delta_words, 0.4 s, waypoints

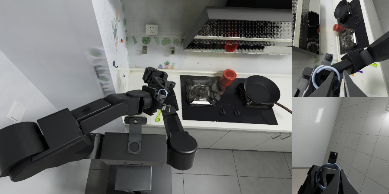R 84 594 389, 34 -50 -80, 31 -75 59, 1. L 73 610 356, 69 56 45, -13 72 -69, 13. Camera 1271, 1 86 51, 100 -1 0

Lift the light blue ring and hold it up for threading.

R right 1 up 1 tipaway 0 close 1 L tipaway 0 close 13
